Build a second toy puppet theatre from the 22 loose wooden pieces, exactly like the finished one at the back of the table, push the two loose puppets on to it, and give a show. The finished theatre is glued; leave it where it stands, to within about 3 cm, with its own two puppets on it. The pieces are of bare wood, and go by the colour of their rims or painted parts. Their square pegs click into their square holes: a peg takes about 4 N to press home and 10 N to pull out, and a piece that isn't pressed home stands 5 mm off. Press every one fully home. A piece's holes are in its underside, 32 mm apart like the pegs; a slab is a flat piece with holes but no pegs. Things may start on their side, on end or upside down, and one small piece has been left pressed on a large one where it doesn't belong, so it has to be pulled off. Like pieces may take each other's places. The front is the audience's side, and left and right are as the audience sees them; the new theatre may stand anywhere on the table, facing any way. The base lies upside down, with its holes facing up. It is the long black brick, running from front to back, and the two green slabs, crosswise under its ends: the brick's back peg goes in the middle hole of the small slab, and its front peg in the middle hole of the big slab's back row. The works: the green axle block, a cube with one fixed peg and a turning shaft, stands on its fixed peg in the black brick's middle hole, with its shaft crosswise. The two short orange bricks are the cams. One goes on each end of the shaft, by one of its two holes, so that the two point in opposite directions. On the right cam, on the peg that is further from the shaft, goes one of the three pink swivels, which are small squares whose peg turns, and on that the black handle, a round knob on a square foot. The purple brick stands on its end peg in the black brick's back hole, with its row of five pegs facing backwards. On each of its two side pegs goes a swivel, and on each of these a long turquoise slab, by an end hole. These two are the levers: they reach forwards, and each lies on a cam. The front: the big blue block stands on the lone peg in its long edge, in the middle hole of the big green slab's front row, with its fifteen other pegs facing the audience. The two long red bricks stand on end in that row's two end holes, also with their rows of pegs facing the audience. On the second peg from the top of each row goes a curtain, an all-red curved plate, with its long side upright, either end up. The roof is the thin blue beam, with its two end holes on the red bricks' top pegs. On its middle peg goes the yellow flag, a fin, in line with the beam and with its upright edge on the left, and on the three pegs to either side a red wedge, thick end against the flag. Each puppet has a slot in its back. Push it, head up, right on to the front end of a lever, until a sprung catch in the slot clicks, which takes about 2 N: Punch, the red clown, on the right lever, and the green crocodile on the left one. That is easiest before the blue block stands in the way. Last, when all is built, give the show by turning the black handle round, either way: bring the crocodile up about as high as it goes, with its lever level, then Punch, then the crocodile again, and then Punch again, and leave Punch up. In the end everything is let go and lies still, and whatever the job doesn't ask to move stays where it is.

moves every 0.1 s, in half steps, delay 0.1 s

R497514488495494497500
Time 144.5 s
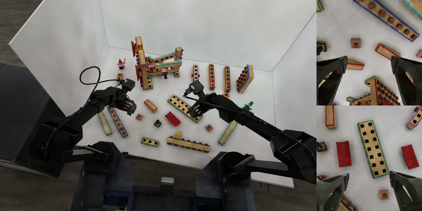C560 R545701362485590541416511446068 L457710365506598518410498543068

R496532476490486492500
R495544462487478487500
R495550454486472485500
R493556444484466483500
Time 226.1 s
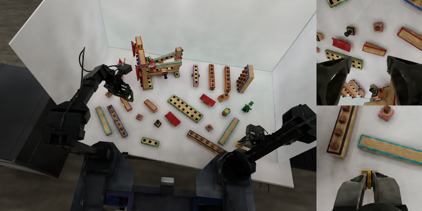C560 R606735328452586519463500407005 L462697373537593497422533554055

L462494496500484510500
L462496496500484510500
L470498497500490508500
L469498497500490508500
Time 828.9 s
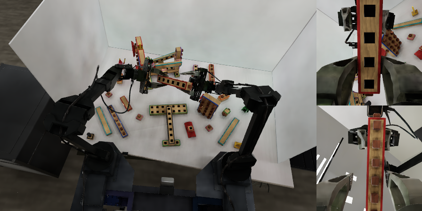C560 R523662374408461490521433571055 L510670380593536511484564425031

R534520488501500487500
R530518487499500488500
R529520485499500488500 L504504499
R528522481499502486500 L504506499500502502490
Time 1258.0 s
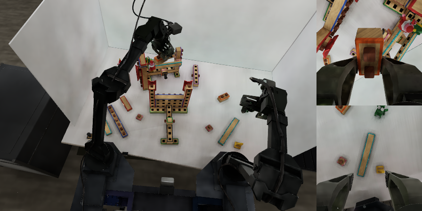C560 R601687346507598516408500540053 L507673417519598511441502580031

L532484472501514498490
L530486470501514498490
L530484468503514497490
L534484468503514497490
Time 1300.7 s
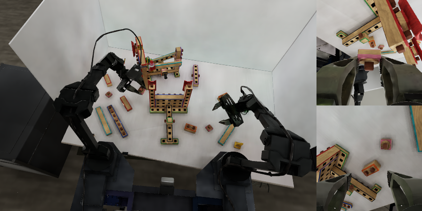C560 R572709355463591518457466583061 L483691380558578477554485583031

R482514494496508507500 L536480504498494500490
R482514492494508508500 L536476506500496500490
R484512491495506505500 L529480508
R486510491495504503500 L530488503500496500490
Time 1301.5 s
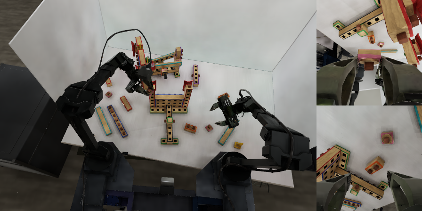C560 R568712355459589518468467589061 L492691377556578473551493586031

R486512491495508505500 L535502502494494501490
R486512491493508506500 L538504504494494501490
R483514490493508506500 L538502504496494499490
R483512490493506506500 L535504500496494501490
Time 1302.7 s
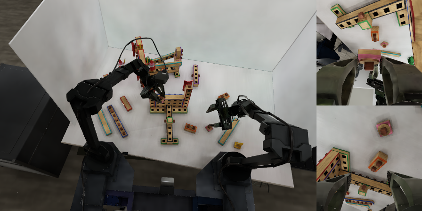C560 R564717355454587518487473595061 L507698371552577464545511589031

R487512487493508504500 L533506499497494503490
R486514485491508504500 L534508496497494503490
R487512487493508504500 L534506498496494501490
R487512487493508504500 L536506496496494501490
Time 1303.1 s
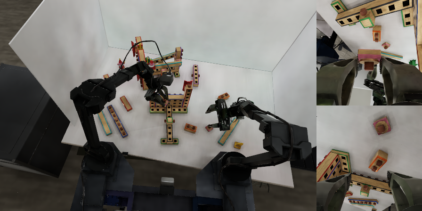C560 R563718355453586519493476597061 L511701368551577462542516589031

R488514484493508504500 L536508494497494503490
R487512487493506506500 L536506496497494503490
R489512486493506504500 L532504497496496501490
R487510487493506504500 L530506497496496501490
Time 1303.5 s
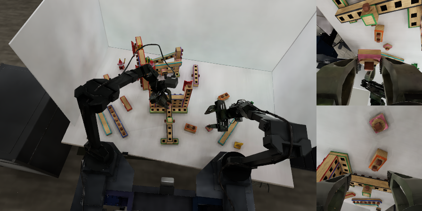C560 R561720354452586519499478598061 L515703365549577459540522589031

R489512486493508504500 L532506497496494501490
R489512486493508504500 L534506494499494502490
R488514484491508504500 L535506492499494502490
R488512484493508504500 L535508492497494503490
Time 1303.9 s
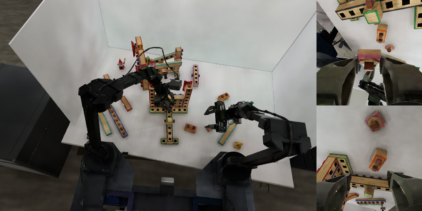C560 R560721354451585519506482598061 L519706363548577457537527589031

R488512484493508504500 L535508492497494503490
R488514482491508504500 L535506492498496500490
R488510484493506504500 L532504495498496500490
R490512484492506502500 L530504495498496500490
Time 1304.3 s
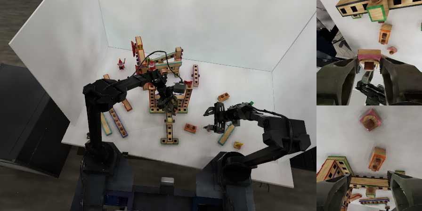C560 R559722354451585519512485598061 L523709359546577455534531589031

R490512482492508502500 L532506495499494502490
R490512482490508502500 L533506492499494502490
R490514482491508504500 L535506490
R490514484491508504500 L533510490499494502490
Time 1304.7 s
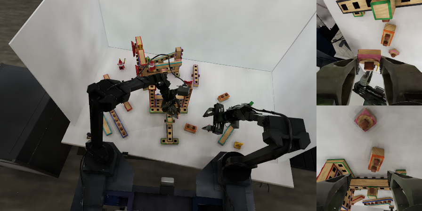C560 R559724353451585519518489598061 L526712356544577454531535588031

R490512482491506504500 L535508490499496502490
R489512480492506502500 L533508490499494502490
R490510482492506502500 L531504493
R490514484492508502500 L534504498
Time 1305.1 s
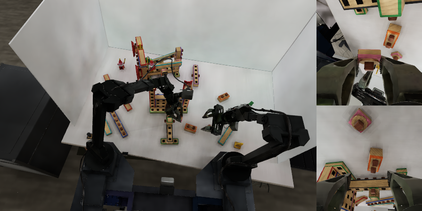C560 R558725352450585519523493597061 L530715353543577452528539588031

R489516480490508502500 L537508500
R487516480490508502500 L539508501505496497490
R488516482490508502500 L541510501505496497490
R488516482490508502500 L539508501505496497490
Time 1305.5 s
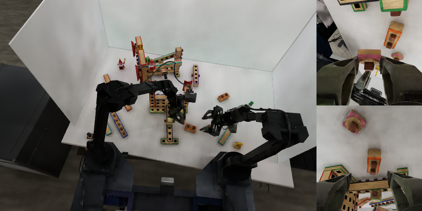C560 R557727352451585518529496596061 L534718351542577453527538588031

R489518480490508502500 L540510503507496496490
R489518480490508502500 L539510501507496496490
R490514482494504501500 L534502504505496497490
R490514484 L532500513509498494490
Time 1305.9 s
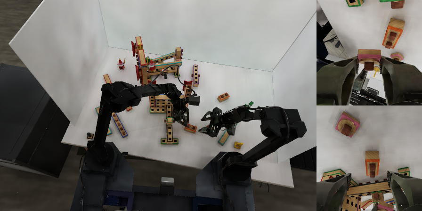C560 R556730351451585518535500594061 L538721350543578455526537589031

R489514486 L534500523512498491490
R489516486 L536500524514500491490
R487514487 L534498523516500488490
R489514486 L534496523516500488490
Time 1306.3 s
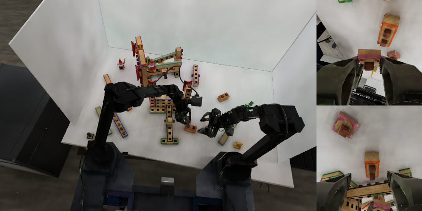C560 R555732352451585518536501593061 L542723351545579459527532591031

R489512488 L531498519514500491490
R491512486 L529496518512500491490
R491510488 L529496518510500491490
R492506485 L524496515509500494490
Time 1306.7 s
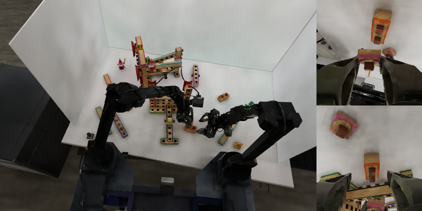C560 R554734352451585518536501593061 L545725353547580463529526592031

R495504487 L520498514507500494490
R494502485 L517498512507500494490
R495502487 L515500511505500495490
R494502485 L517500512505500495490
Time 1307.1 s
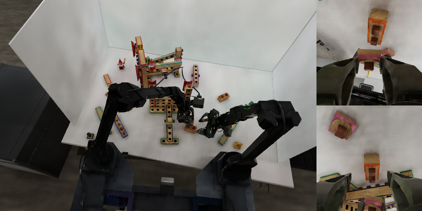C560 R554734352451585518536501593061 L546727354548580464529524593031

R494502485 L517498510505500495490
R494502485 L517498510505498495490
R494502485 L514500509505500495490
R495500487 L514500509505500495490
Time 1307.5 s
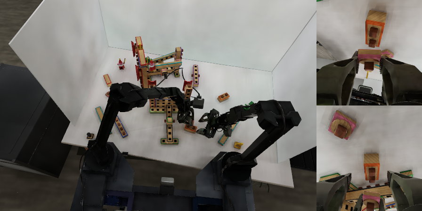C560 R554734352451585518536501593061 L546729354548580465530523593031

R495500487 L515498511505500495490
R494502485 L514500509505500497490
R494502485 L515500511505498495490
R494502485 L517496510505500495490
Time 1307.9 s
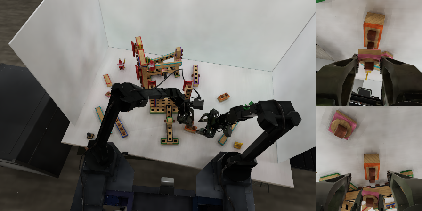C560 R554734352451585518536501593061 L547730354548580465530522593031

R497502486 L515492511505500495490
R495500487 L512492509
R496502484 L514488509
R494502485 L515488511
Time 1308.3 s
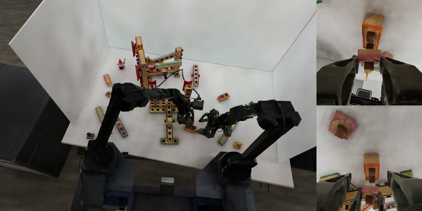C560 R554734352451585518536501593061 L547731355549580465530522593031

R494502485 L512490507
R496502484 L512486509
R495500487 L514488509
R495500487 L515486511
R496502484 L512488509
R495500487 L512488509
R495500487 L512488509
R497500486 L515488511
R494502485 L514486509
R495500487 L510488506
R495500487 L510488508
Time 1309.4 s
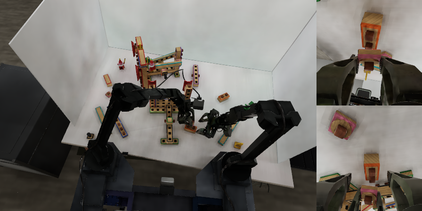C560 R554734352451585518536501593061 L547731355549580466530521593031

R496502484 L510488506
R494502485 L510492506
R495500487 L510488506
R496502484 L510490506
R496500484 L508492506
R494502485 L510488508
R497500486 L510488506
R495500487 L510488506
R495500487 L510490508
R494502485 L510490506
R490510484496494501500 L508490506
R485518481496490499500 L508490506
R481524488498490499500 L508492508
R481526496500494500500 L508492506
R480526501 L508490506
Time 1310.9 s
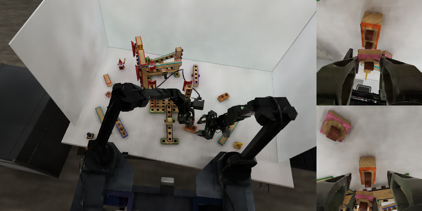C560 R552738350451586515533502595061 L547731355549580466530521593031

R480524501 L508492506
R485516497 L510490506
R485512497 L508492506
R487512499 L510488508
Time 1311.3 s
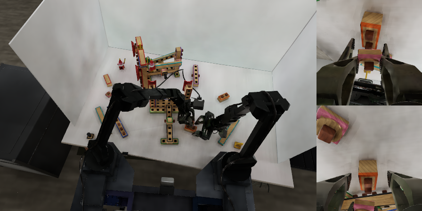C560 R549742351450586515533502595061 L547731355549580466530521593031

R487512497 L508490508
R489510496 L508490508
R486512495 L508492506
R486512493 L508490508
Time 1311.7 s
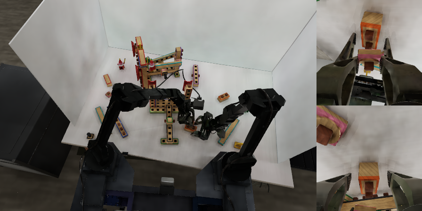C560 R548744352451586515533502594061 L547731355549580466530521593031

R488506494 L509490504
R493502496 L510490506
R496500493 L508492506
R497498495 L507492504
